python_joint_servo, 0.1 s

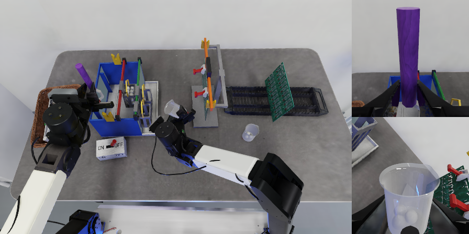R joints 55 112 71 12 49 -24, 398 33 165, 94 5 -33, 27 -68 68, 48. L joints -7 58 54 -4 -10 -1, 372 286 345, 98 4 -18, 4 -100 0, 18. Camera -7 5 870, 47 4 -88, 4 -100 -2
right.servo_j([0.954, 1.947, 1.246, 0.212, 0.855, -0.427])
right.gripper.move(0.048)
left.servo_j([-0.121, 1.012, 0.944, -0.070, -0.167, -0.017])
left.gripper.move(0.018)

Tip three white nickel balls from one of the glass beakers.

right.servo_j([0.961, 1.985, 1.347, 0.134, 0.840, -0.486])
right.gripper.move(0.004)
left.gripper.move(0.000)
